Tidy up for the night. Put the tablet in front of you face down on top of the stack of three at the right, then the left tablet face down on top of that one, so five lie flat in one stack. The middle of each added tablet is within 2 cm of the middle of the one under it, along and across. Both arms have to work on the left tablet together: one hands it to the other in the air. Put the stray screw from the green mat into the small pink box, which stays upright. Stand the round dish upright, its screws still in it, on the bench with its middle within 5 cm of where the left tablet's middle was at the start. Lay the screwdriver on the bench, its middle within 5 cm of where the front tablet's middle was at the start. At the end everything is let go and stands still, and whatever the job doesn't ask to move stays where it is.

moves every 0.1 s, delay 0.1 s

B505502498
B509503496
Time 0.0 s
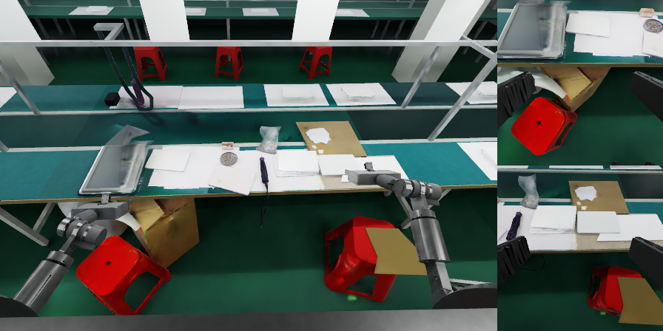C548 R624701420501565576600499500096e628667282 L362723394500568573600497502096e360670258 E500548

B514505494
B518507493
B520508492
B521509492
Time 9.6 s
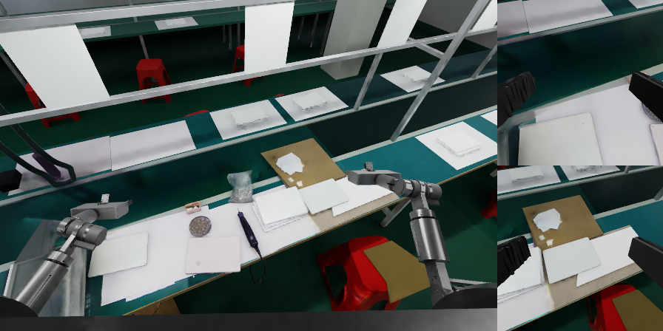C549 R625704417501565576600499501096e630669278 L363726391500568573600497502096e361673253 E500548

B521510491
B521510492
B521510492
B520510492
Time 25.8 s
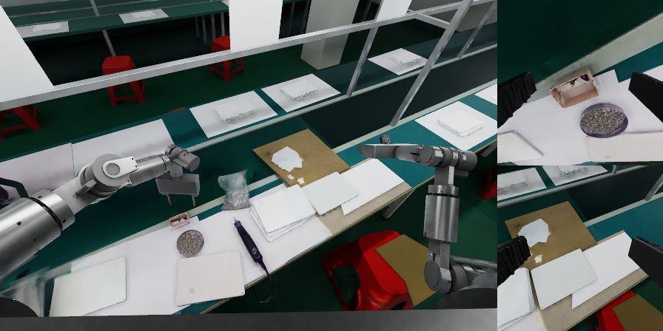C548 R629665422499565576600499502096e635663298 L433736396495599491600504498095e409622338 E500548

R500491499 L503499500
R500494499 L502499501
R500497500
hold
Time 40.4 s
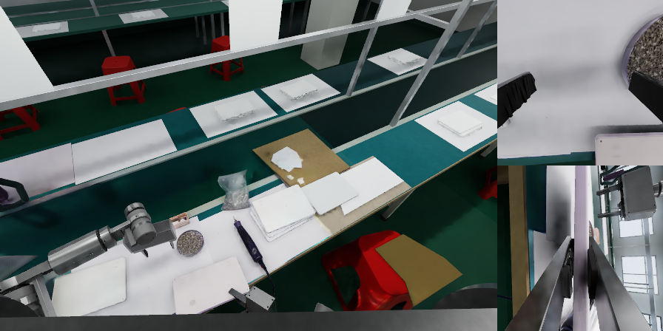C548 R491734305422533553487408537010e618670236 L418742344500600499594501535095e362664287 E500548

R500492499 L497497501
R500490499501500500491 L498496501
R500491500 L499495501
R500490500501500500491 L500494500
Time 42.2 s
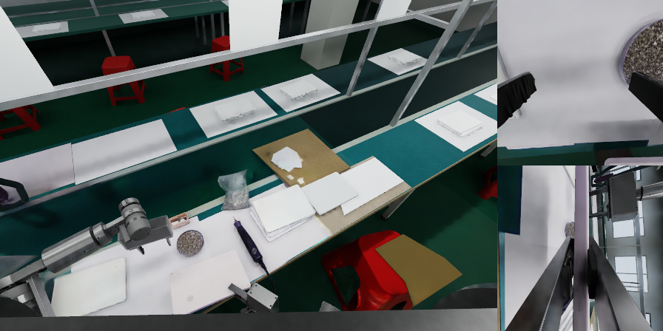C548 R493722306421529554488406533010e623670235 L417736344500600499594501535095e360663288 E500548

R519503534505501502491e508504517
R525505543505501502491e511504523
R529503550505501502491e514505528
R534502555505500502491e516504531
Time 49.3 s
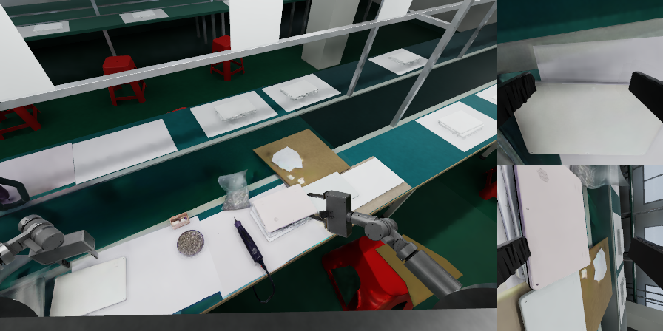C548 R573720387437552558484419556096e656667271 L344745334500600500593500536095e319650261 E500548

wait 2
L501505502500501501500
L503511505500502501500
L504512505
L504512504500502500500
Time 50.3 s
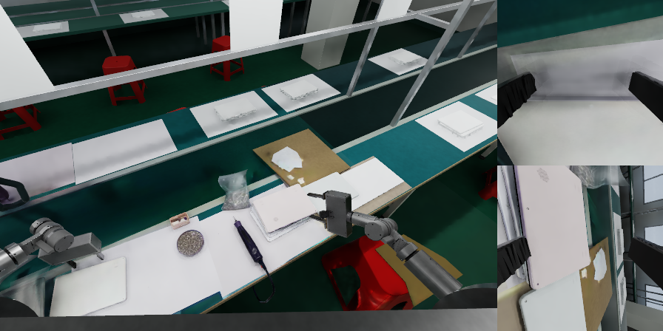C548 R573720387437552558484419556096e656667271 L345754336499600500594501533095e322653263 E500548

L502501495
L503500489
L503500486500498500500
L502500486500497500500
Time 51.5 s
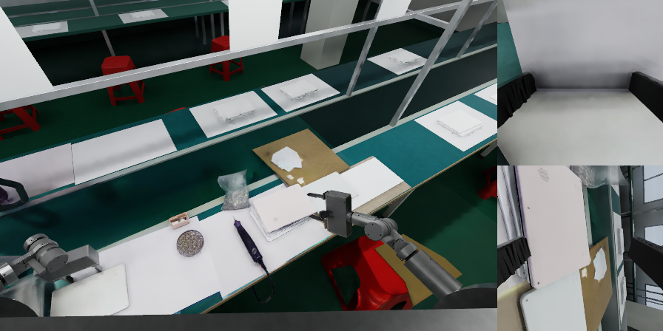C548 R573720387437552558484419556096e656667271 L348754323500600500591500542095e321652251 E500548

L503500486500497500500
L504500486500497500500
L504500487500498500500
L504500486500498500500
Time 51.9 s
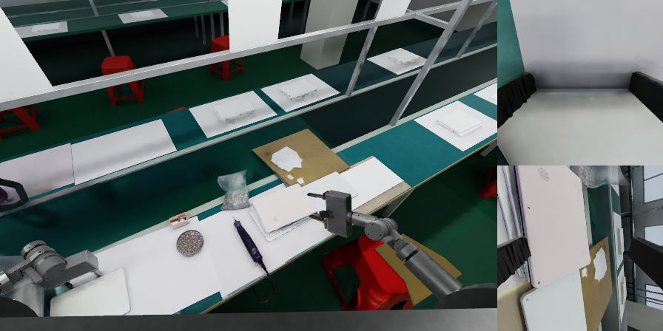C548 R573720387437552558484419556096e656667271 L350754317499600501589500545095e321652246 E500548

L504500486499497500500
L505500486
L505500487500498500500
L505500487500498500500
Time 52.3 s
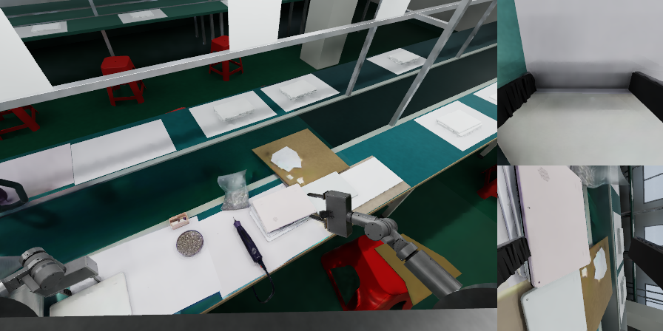C548 R573720387437552558484419556096e656667271 L352754312499600500587501548095e322651242 E500548

L505500486500498500500
L505500486500498500500
L506500487500498500500
L506500487
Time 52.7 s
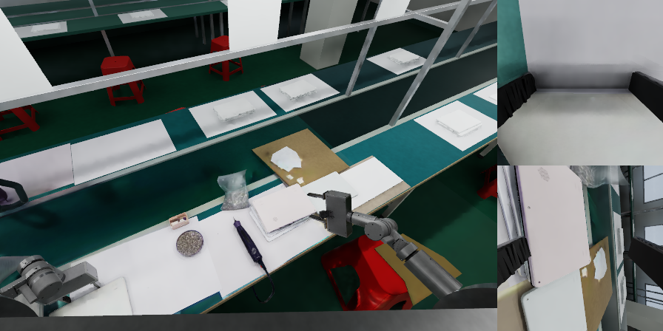C548 R573720387437552558484419556096e656667271 L354754306499600500586501551095e322651237 E500548

L506500487500498499500
L506500486
L506500487499498500500
L506500487
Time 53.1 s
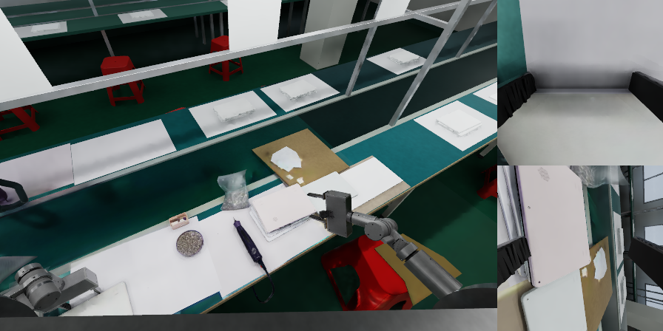C548 R573720387437552558484419556096e656667271 L356754301499600500585501553095e323650232 E500548

L507500488
L507500487500499500500
L507500487
L507500487500499500500
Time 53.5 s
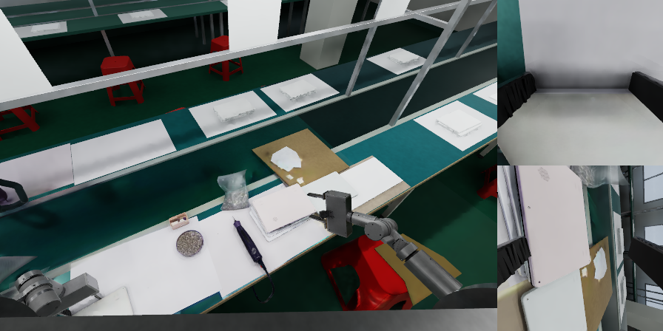C548 R573720387437552558484419556096e656667271 L359755296499600500584501555095e325650229 E500548

L507500487
L507500487500499500500
L507500488
L508500488
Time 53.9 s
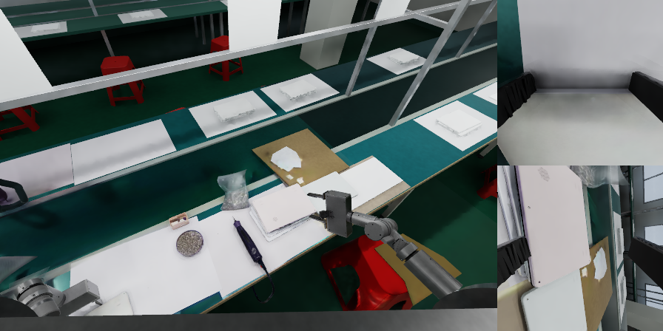C548 R573720387437552558484419556096e656667271 L362755291499600500583501556095e326650224 E500548

L508500487500499500500
L507499487
L507500488
L508500488
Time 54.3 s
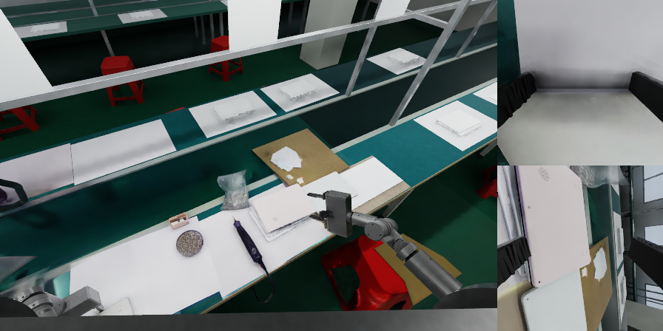C548 R573720387437552558484419556096e656667271 L365755286499600501583501556095e328649220 E500548

L508500488
L508500487
L508500488
L508500489
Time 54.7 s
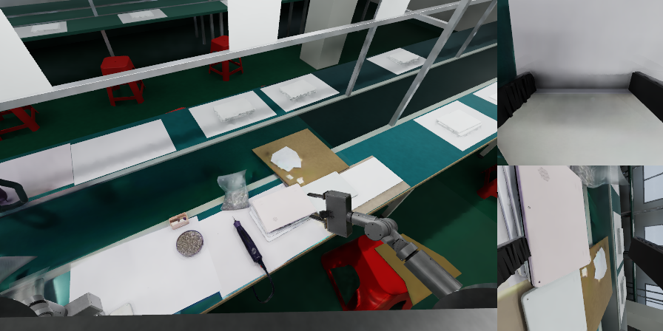C548 R573720387437552558484419556096e656667271 L368755282499600501583501556095e330648217 E500548

L508499488
L508499487
L508500488
L504500494
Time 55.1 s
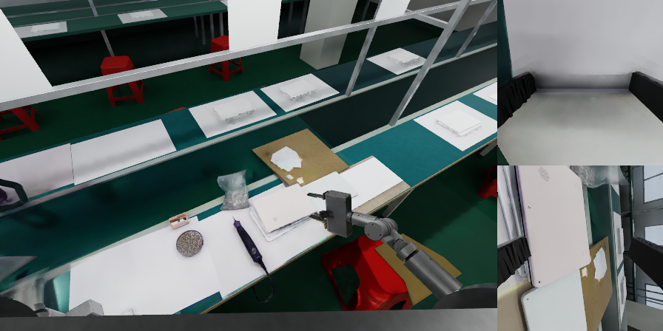C548 R573720387437552558484419556096e656667271 L371755277499600501583501556095e331648214 E500548

L501499500
L500493502500499499500
L499488502
L499489499503497496500
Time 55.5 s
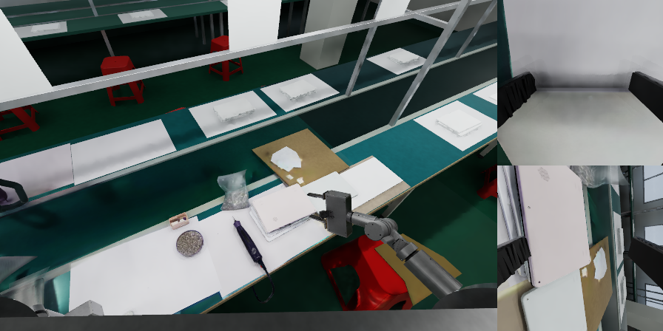C548 R573720387437552558484419556096e656667271 L372752277500600500582500557095e331646211 E500548

L501490497506494494500
L501491493507491492500
L502492491508490489500
L501493490509489489500
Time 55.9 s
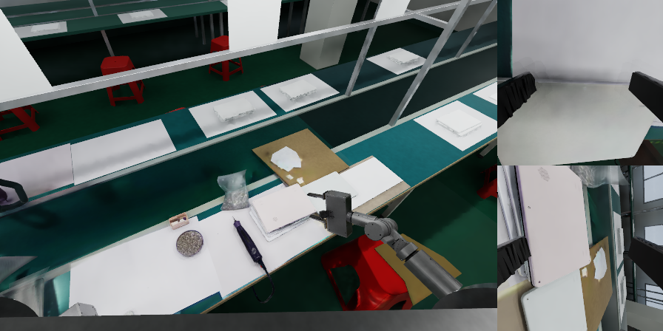C548 R573720387437552558484419556096e656667271 L373748276512598513573482565095e330638201 E500548

L502493490509489490500e507473465
L502493489508489490500
L502492490508489489500
L501492490509489489500
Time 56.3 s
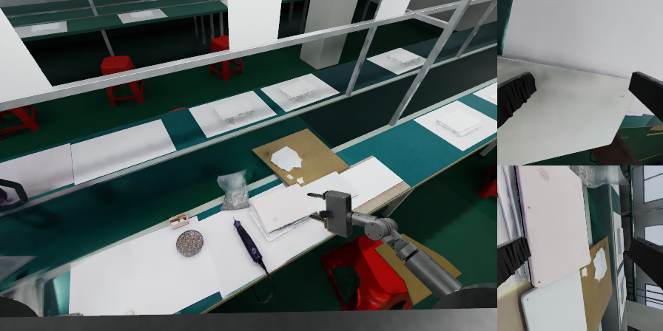C548 R573720387437552558484419556096e656667271 L375745273525592530557461572095e332627188 E500548

L501493490509489490500
L502493490509489490500
L502493491509489489500
L501493491508489490500
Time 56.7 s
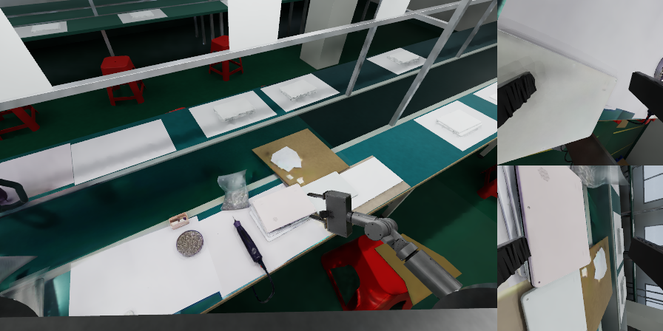C548 R573720387437552558484419556096e656667271 L376741270532581549536442573095e337620179 E500548

L501493491508488491500
L502494491507486492500
L502494491507485493500
L502493492507485493500
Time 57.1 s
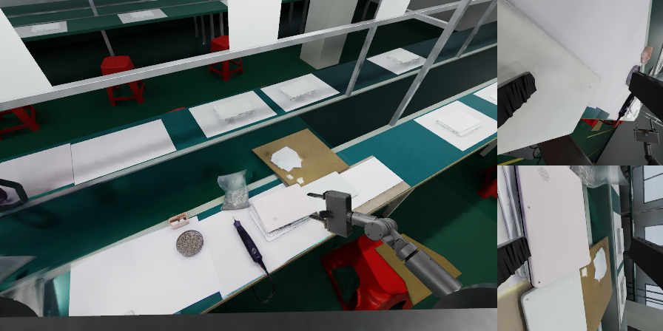C548 R573720387437552558484419556096e656667271 L377738267530570565514430570095e344616174 E500548

L502494492507485493500
L502494492507485493500
L503494492506485493500
L503494492506485493500
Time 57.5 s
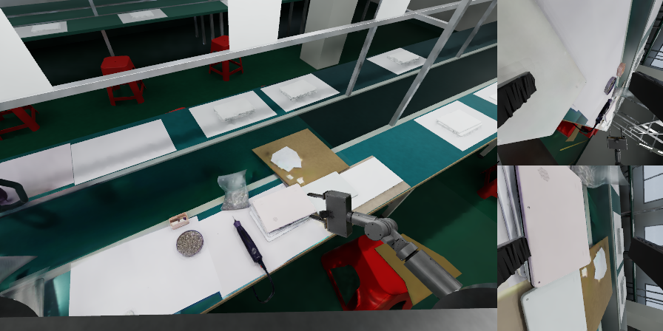C548 R573720387437552558484419556096e656667271 L377735264520560577491422562095e355616170 E500548

L502493493507485493500
L502493493507485493500
L503494493507485493500
L502497496504491496500
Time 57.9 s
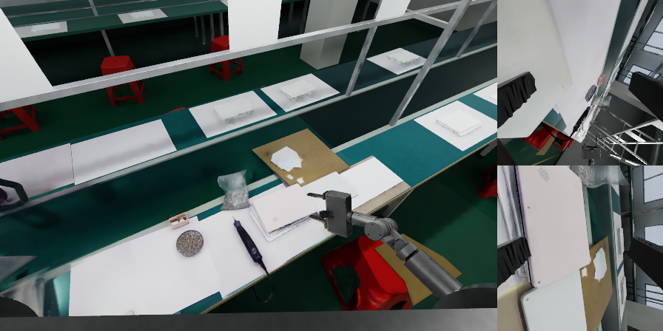C548 R573720387437552558484419556096e656667271 L378732261507549587470418548095e363617168 E500548

hold
hold
hold
L506503485499497501500e510497497
L520507450497490505500e531492493
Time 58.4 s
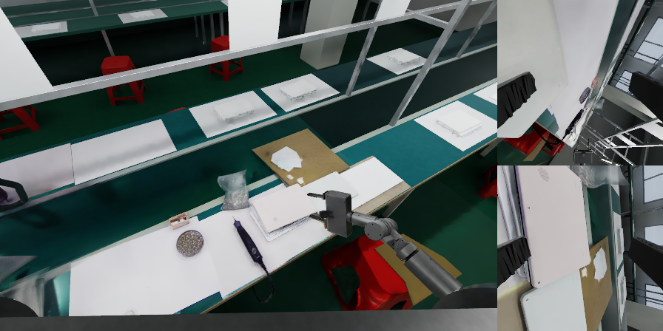C548 R573720386437552558484419556096e656667271 L379732259504549587468418547095e370617168 E500548

L532508424494485509500e546488491
L529505436493488507500e538489493
L514501473496496503500e517494497
L503499495
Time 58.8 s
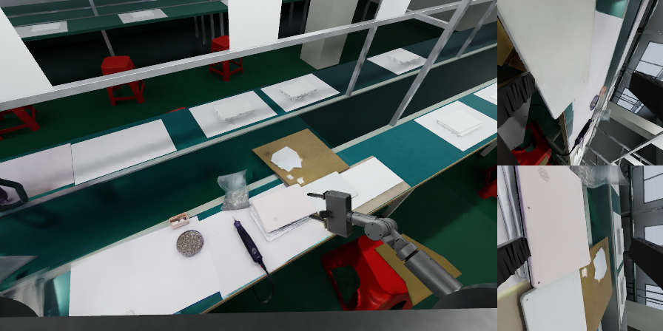C548 R572720387437552558484419556096e656667271 L389734236486554583468418548095e381615166 E500548

hold
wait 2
L500506500
L500512500
L500513501501499499500
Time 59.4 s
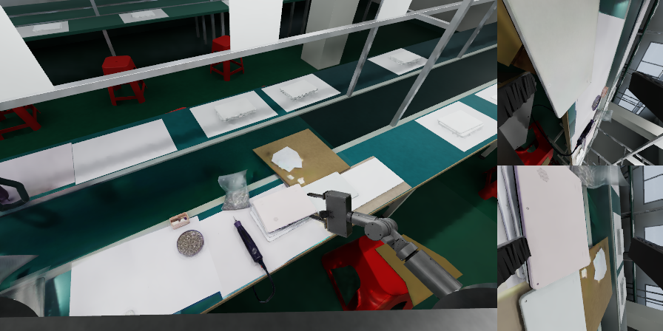C548 R573720387437552558484419556096e656667271 L389737236486555583469418549095e381616167 E500548

L501513501e491517509
L501513501e490517510
L501513501
L501513501
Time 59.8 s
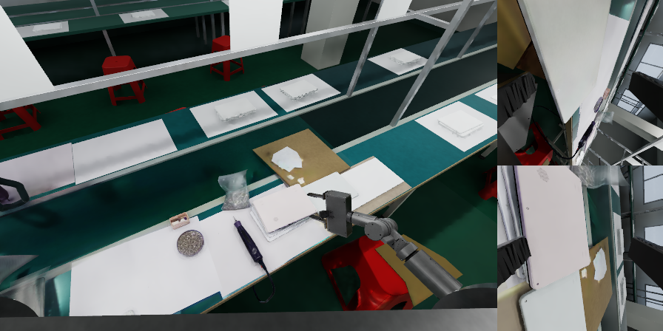C548 R573720387437552558484419556096e656667271 L389742236485554583468418548095e379623170 E500548

L501513501
L500513502
L500513502e494516512
L499512503e493515512
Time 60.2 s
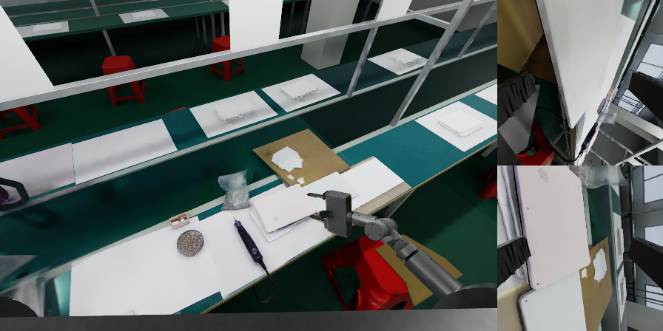C548 R573720387437552558484419556096e656667271 L389748236485554583467418547095e379628174 E500548

L498511506
L496509508
L495507509
L493504510
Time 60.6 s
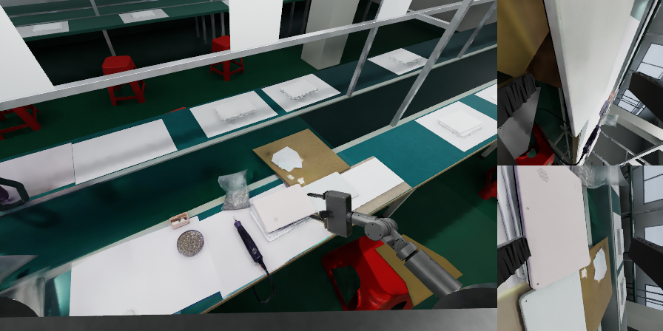C548 R573720387437552558484419556096e656667271 L388752239486554583468418548095e377633177 E500548

L492502511
L492500511e488503504
L492499511e487502504
L493499511
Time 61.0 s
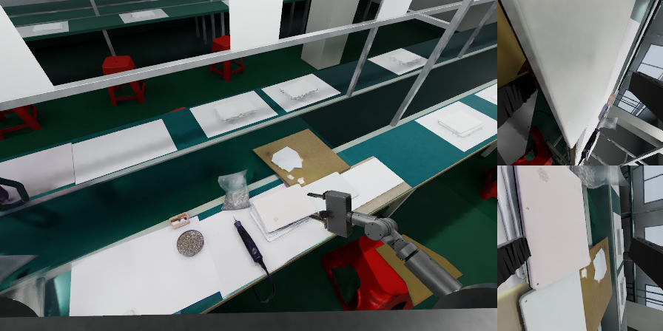C548 R573720387437552558484419556096e656667271 L384753243485554583467418548095e374634178 E500548

L493500511
L495494507
L498488502
L499486499
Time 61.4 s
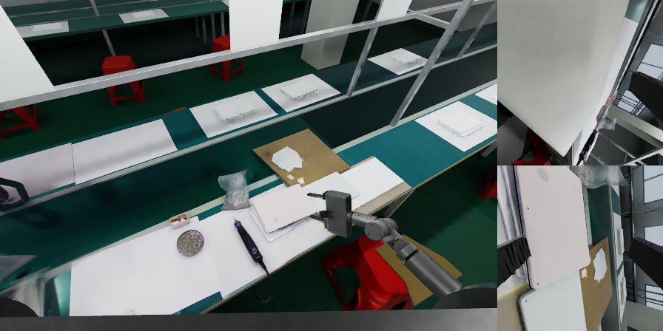C548 R573720387437552558484419556096e656667271 L382750246486554583468418547095e371632177 E500548

L500486499
L500486499503499502460e496497499
L499487500506499504460e499505504
L501489501507500505460
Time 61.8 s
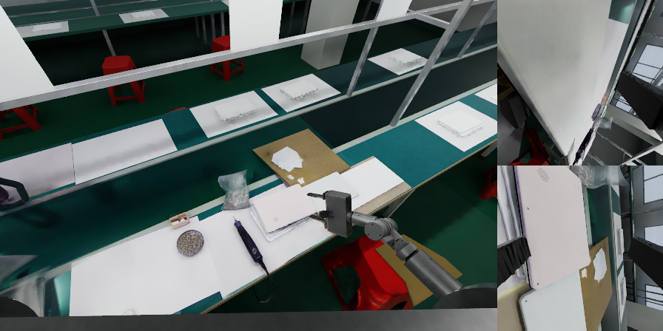C548 R573720387437552558484419556096e656667271 L382745246483550585470415543060e371630176 E500548

L501489500507500505460
L501488501507500504472
L501488501507500504487
L501494500504500502480
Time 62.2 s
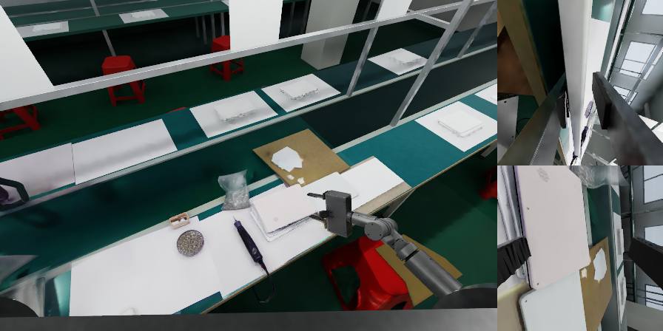C548 R573720387437552558484419556096e656667271 L382739246480539590477409534017e373632177 E500548

L501499500501500500483
L500499501500500500491
L500499501500500500491
L500499500500500500491
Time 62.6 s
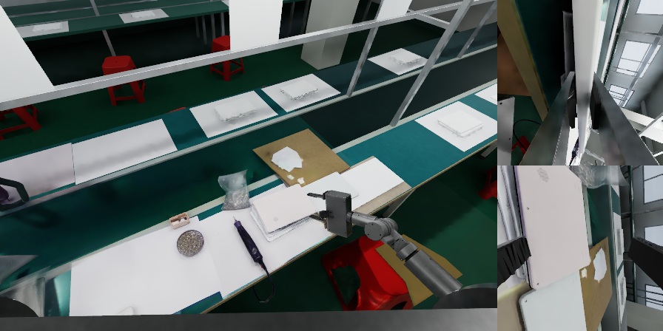C548 R573720387437552558484419556096e656667271 L382739246480538590477409533009e373633177 E500548

L500494500
L500488500501500501491
L500485499e491493496
L500485500501500501491e489493497
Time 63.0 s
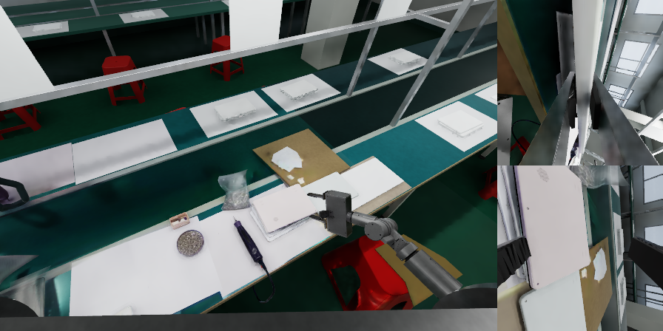C548 R573720387437552558484419556096e656667271 L382735246479537590478408533009e372631176 E500548

L500486500
L500486500501500501491
L500485500502500501491
L500486500
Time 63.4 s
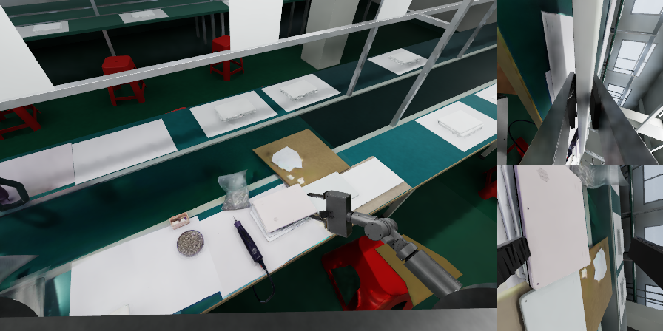C548 R573720387437552558484419556096e656667271 L382729247479535591479407530009e370627174 E500548

L500486499501500501491
L500486499
L500486500501500501491
L500485500e491493498
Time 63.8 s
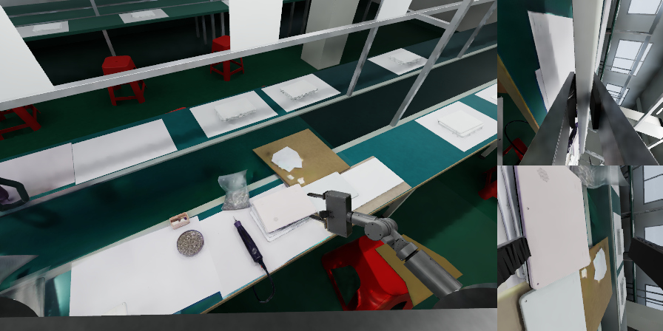C548 R573720387437552558484419556096e656667271 L382723246478533592480406529009e368624172 E500548

L500491500e492497500
L500498500
hold
hold
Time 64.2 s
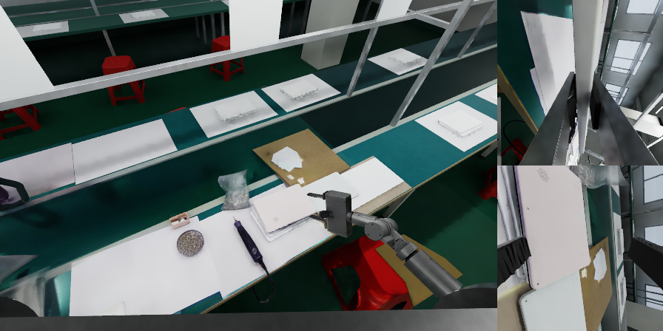C548 R573720387437552558484419556096e656667271 L382721246478533592481406529009e367622171 E500548

hold
R497500499e497501498
R487500494502499501500e494502496
R474500486503497503500e492503493
R462501478504495504500e488504490
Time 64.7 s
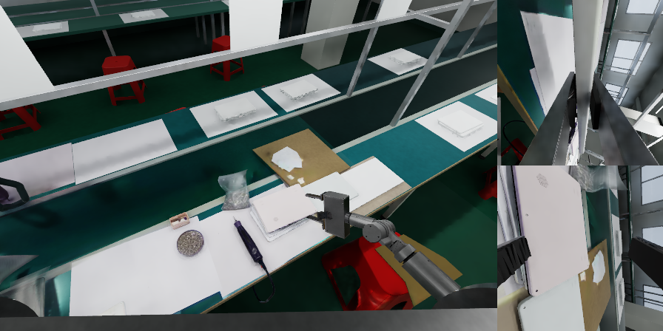C548 R567720384435549558485417553096e653668269 L382721246478533592481406529009e367622171 E500548

R452500473505494506500e484505488
R446498468506494507500e481506485
R442496463507495507500e478506482
R439495459507496507500e476505479
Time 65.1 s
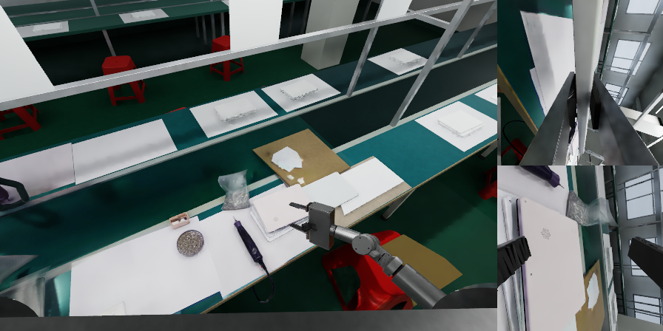C548 R545719370426537557489411544096e646670263 L382721246478533592481406529009e367622171 E500548

R439493457507498507500e474505478
R442492455506500507500e473503476
R444492454505501506500e473502476
R447492454504502504500e472501476
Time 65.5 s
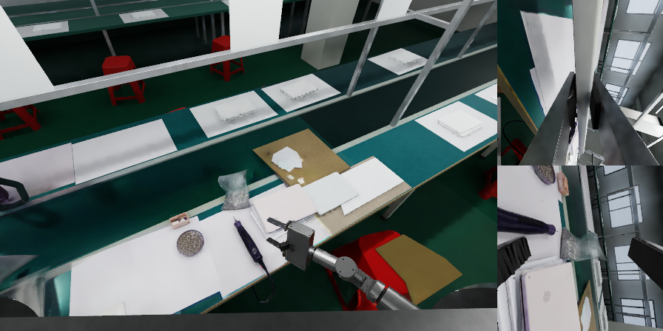C548 R520716351423523559498406534096e635672253 L382721246478533592481406529009e367622171 E500548

R452493454503503502500e472499475
R456494454502504501500e473498475
R459495455501504499500e475496477
R464496457499504498500e476495478
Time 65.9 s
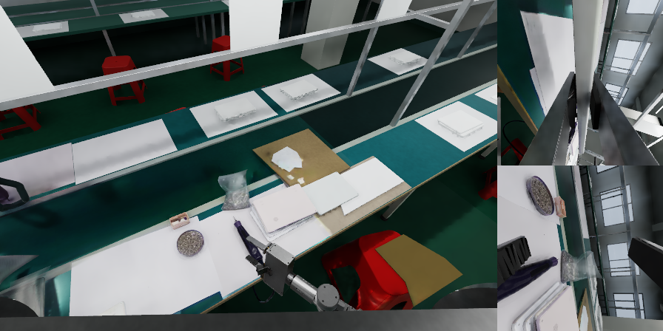C548 R502713332426520565500405530096e624671243 L382721246478533592481406529009e367622171 E500548

R468497460498503497500e477494479
R472498462498502496500e480494481
R477499467498502497500e483494484
R481499472498501497500e486495488
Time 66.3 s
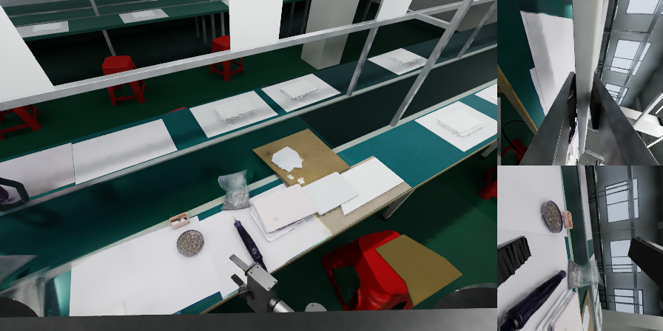C548 R490713316431526567497406533096e616669235 L382721246478533592481406529009e367622171 E500548

R486499479498500497500e491496491
R493499489e495498495
R498499496e498499498
hold
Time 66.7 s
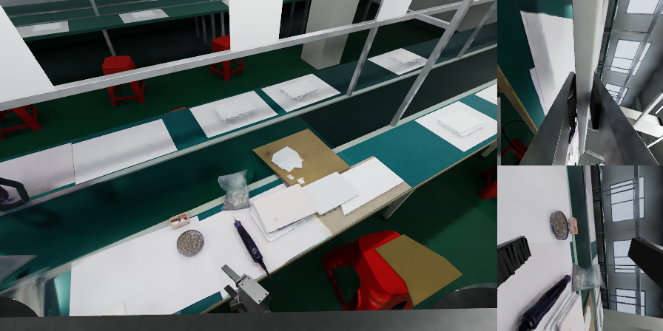C548 R487713310431529567494406534096e613668232 L382721246478533592481406529009e367622171 E500548

hold
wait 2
L503501505e500504503
L512506517501500500491e502513508
L525511534e504525516
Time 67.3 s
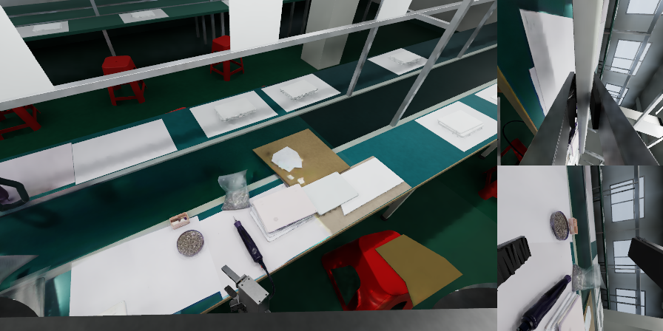C548 R487713310431529567494406534096e613668232 L384722249478533592481406528009e367626174 E500548

L538514550500501500491e505534524
L551514562500503499491e507540532
L562511570500505498491e509545540
L571505574500507498491e510546546
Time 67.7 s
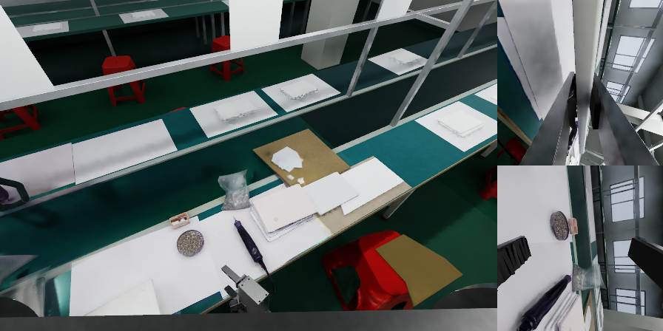C548 R487713310431529567494406534096e613668232 L405729274482534592481407531009e370641187 E500548

L579498574500510498491e512544551
L583490570500512498491e512540554
L583483563501514499491e512535555
L579478553502516500491e511528553
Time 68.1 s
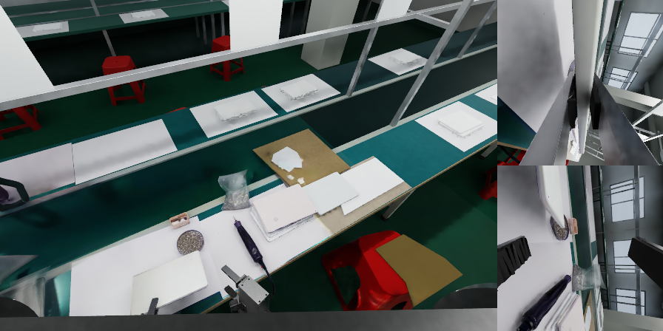C548 R487713310431529567494406534096e613668232 L439726304499535594485407535009e374658208 E500548

L571475542502515501491e510522549
L559477531502513501491e509516542
L543481522502511501491e506510531
L525488512502507501491e503505518
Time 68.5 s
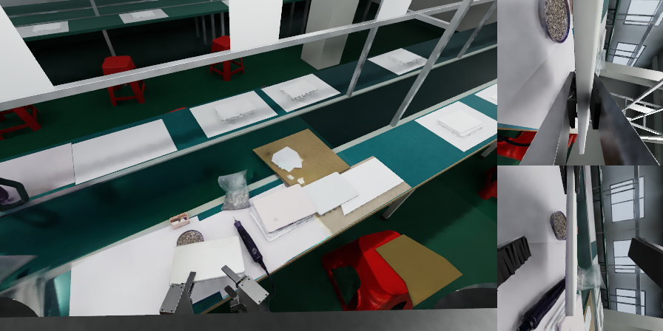C548 R487713310431529567494406534096e613668232 L464718318518533593494406535009e377665225 E500548

L509495505e502502507
L502499501
hold
hold
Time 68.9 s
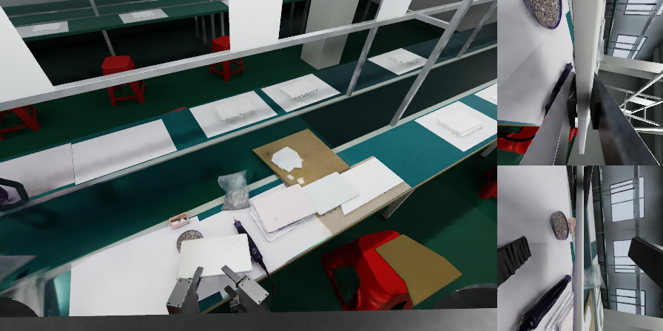C548 R487713310431529567494406534096e613668232 L467717319520532593495406534009e378667228 E500548

hold
R499502505500500500460
R498503509500500500460 L500499500
R498503511500501500460
R499503511500501500469
